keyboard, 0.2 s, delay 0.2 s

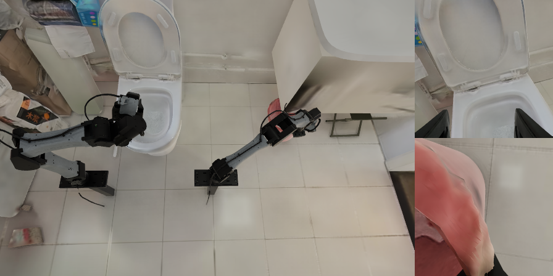R 572 1236 562, 19 97 15, 13 13 -98, 3. L -243 778 468, 3 26 97, 97 24 -9, 52. Camera 1505, 5 92 38, 100 -5 0

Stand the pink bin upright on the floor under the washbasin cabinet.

R> d3 r2 w2 l1 x3
